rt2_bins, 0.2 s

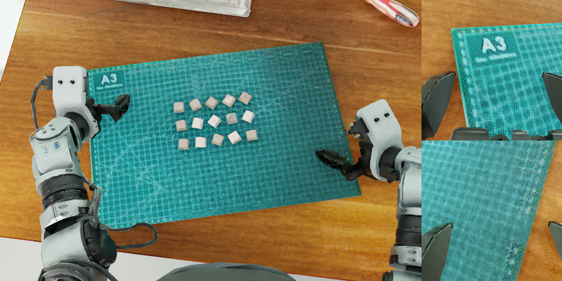R 330 -201 23, 48 46 -75, 45 -86 -24, 82. L 414 210 20, 72 -23 -65, -10 -97 22, 82. Camera 109 19 753, 30 0 -96, 1 -100 0

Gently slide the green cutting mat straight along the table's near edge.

0 128 129 125 128 128 128 0 129 128 129 129 125 128 0
